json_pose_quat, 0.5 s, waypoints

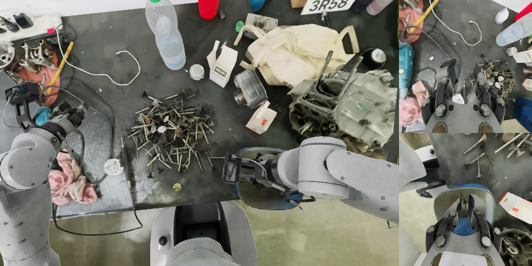R 267 -161 148, 0 37 -93, 96 -25 -10, 15. L 495 301 196, 72 -9 -69, 12 -96 26, 36. Camera 289 -30 755, 17 -1 -99, -10 -99 -1
{"right": {"position": [0.267, -0.161, 0.148], "rotation": [0.150, -0.784, -0.592, -0.110], "gripper": 0.015}, "left": {"position": [0.495, 0.301, 0.196], "rotation": [0.096, 0.914, 0.108, 0.380], "gripper": 0.036}}

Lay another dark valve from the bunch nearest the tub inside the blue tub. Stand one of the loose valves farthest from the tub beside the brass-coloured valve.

{"right": {"position": [0.303, -0.078, 0.129], "rotation": [0.103, -0.927, -0.355, -0.062], "gripper": 0.014}, "left": {"position": [0.546, 0.222, 0.109], "rotation": [0.136, 0.886, 0.371, 0.243], "gripper": 0.035}}
